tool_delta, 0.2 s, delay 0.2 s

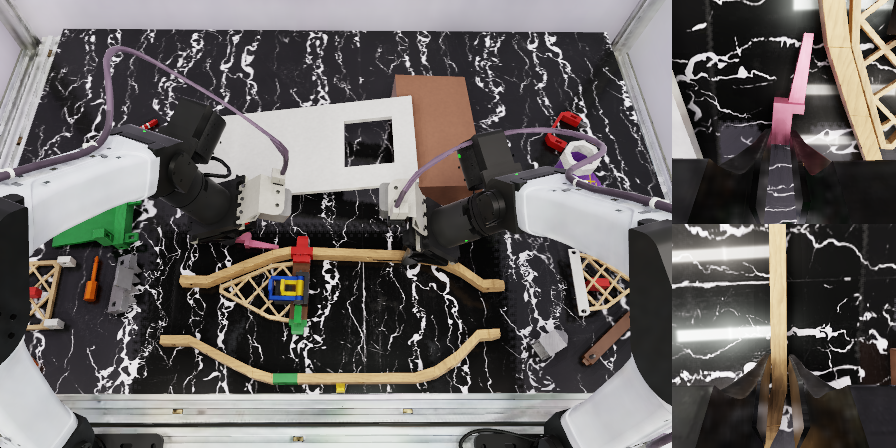R 120 703 302, -71 71 2, 3 0 100, 13. L -154 705 335, 44 90 2, 1 2 -100, 14. Camera 724, 1 89 45, 100 -1 0

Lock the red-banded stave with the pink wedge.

R500500500500500500487 L508505499498505503486
